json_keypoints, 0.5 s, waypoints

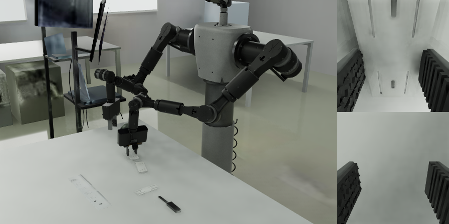R 498 -308 88, 1 0 -100, -79 -62 -1, 47. L 509 -76 26, -4 -25 -97, 99 -17 0, 38. Camera 1333 1479 882, -53 -78 -34, -83 56 0
{"right": {"points": [497.1, -308.4, 208.3, 524.1, -287.5, 88.5, 471.7, -328.8, 88.1]}, "left": {"points": [514.0, -46.8, 142.6, 537.2, -81.1, 26.3, 480.2, -71.5, 26.5]}}

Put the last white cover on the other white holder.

{"right": {"points": [497.4, -309.3, 208.3, 524.0, -288.7, 88.5, 472.7, -328.9, 88.0]}, "left": {"points": [519.6, -33.0, 158.5, 523.1, -64.1, 42.2, 503.3, -60.8, 42.5]}}
